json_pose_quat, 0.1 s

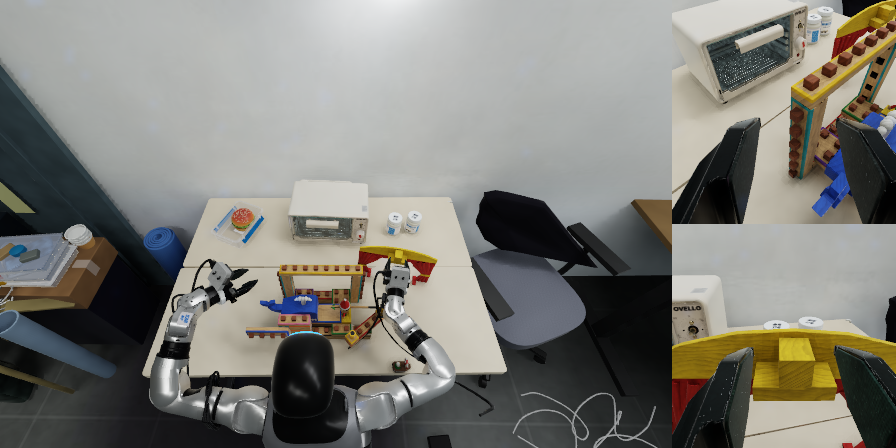R 408 -256 197, 98 -20 2, -20 -98 2, 44. L 327 185 262, 65 -69 -31, -73 -69 0, 43. Camera -111 -44 1030, 63 -2 -78, -2 -100 1
{"right": {"position": [0.408, -0.256, 0.197], "rotation": [0.078, 0.696, -0.062, 0.711], "gripper": 0.044}, "left": {"position": [0.327, 0.185, 0.262], "rotation": [0.234, 0.744, -0.321, 0.538], "gripper": 0.043}}

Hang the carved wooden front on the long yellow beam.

{"right": {"position": [0.410, -0.260, 0.194], "rotation": [0.077, 0.702, -0.077, 0.703], "gripper": 0.045}, "left": {"rotation": [0.234, 0.743, -0.321, 0.538], "gripper": 0.044}}
